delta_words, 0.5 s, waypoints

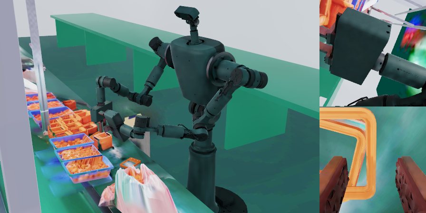R -316 811 1857, 0 100 0, 46 0 89, 28. L -275 692 1694, -65 4 76, -32 -92 -22, 86. Base. Camera 868, 0 34 94, 100 0 0

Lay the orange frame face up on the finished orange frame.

R left 1 down 16 tipaway 0 open 1 L right 0 tipaway 0
